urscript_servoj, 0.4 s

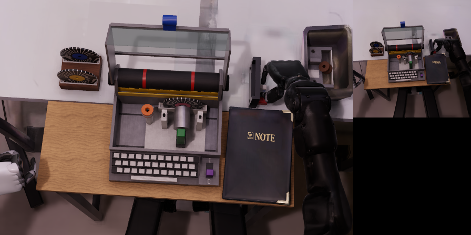R joints -56 -19 18 46 -50 6 46, 596 -240 25, -6 54 -84, 99 -8 -12, 23, tips -28 92 160, -33 138 175, -34 100 113, -51 109 108, -69 116 101. L joints -42 76 -70 9 93 -1 59, 418 305 92, 76 -17 -62, -21 -98 1, 36, tips -11 106 153, -10 169 148, 8 124 97, 22 122 94, 44 125 93. Camera 157 -28 1267, 28 -1 -96, -2 -100 0
servoj([-0.9744, -0.3318, 0.3133, 0.8047, -0.8803, 0.1082, 0.8006]) # right
rq_move(164) # right
set_thumb([-0.028, 0.092, 0.160]) # right
set_index([-0.033, 0.138, 0.175]) # right
set_middle([-0.034, 0.100, 0.113]) # right
set_ring([-0.051, 0.109, 0.108]) # right
set_little([-0.069, 0.116, 0.101]) # right
servoj([-0.7299, 1.3248, -1.2276, 0.1537, 1.6205, -0.0099, 1.0274]) # left
rq_move(102) # left
set_thumb([-0.011, 0.106, 0.153]) # left
set_index([-0.010, 0.169, 0.148]) # left
set_middle([0.008, 0.124, 0.097]) # left
set_ring([0.022, 0.122, 0.094]) # left
set_little([0.044, 0.125, 0.093]) # left

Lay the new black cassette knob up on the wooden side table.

servoj([-0.9820, -0.3365, 0.3107, 0.7970, -0.8789, 0.1118, 0.8144]) # right
rq_move(255) # right
set_thumb([-0.028, 0.096, 0.159]) # right
set_index([-0.033, 0.131, 0.172]) # right
rq_move(75) # left
